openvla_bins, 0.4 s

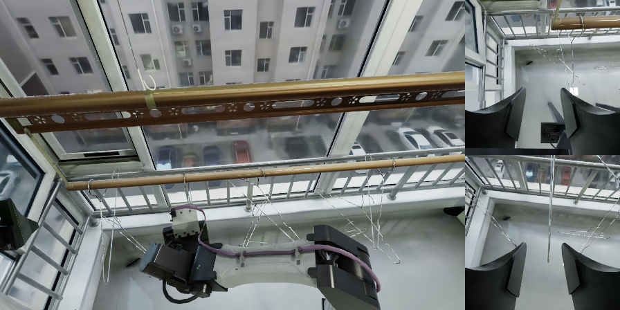R -122 234 692, -20 -31 93, 98 -16 16, 53. L -467 154 540, -3 -22 97, 100 -4 2, 53. Camera 810, -1 -70 -71

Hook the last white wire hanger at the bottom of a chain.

126 125 148 129 128 130 158 128 128 128 128 128 128 159
